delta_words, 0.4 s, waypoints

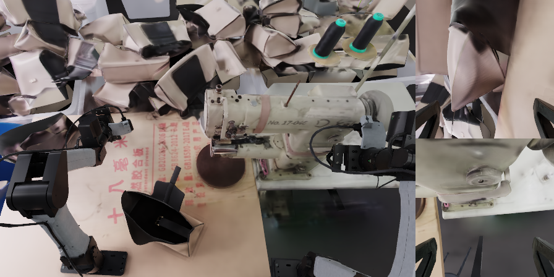R 394 570 259, 3 89 45, 100 0 -5, 98. L -368 790 531, -3 41 91, 14 90 -40, 97. Camera 867, 2 87 48, 100 -3 0

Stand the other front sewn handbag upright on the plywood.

R right 0 tipaway 0 L right 5 up 15 away 10 tipaway 3 cw 1 open 1
